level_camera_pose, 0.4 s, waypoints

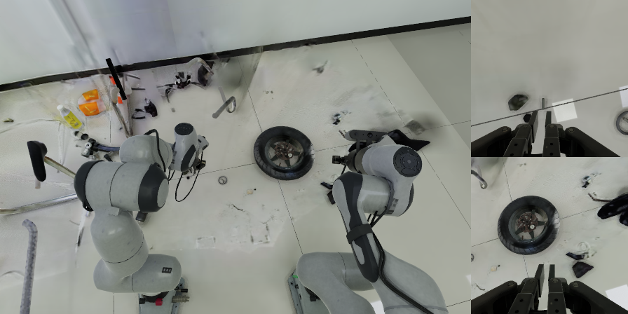R 399 859 461, -1 88 48, 100 3 -5, 10. L -177 1207 586, 0 100 0, 100 0 -2, 14. Camera 1256, 2 88 48, 100 -2 0
R600715365499588548600503495010 L456802397500600500600500498014

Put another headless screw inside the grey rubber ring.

R600715364499587550600503497010
